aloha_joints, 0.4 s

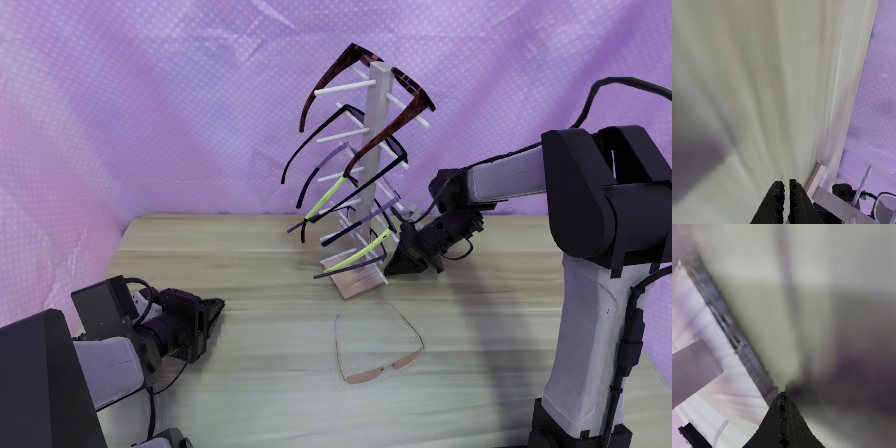R joints 4 121 73 -44 -42 13, 345 -88 13, -8 67 -74, -20 -74 -64, 0. L joints 26 75 12 13 43 -61, 268 228 44, 72 -42 -55, 56 -11 82, 6. Camera -50 71 587, 67 -8 -74, -7 -100 4
[0.455, 1.306, 0.202, 0.230, 0.754, -1.066, 0.06, 0.078, 2.113, 1.271, -0.767, -0.736, 0.227, 0.00]

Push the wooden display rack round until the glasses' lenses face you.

[0.455, 1.306, 0.202, 0.230, 0.754, -1.066, 0.06, 0.108, 2.100, 1.254, -0.807, -0.722, 0.274, 0.00]
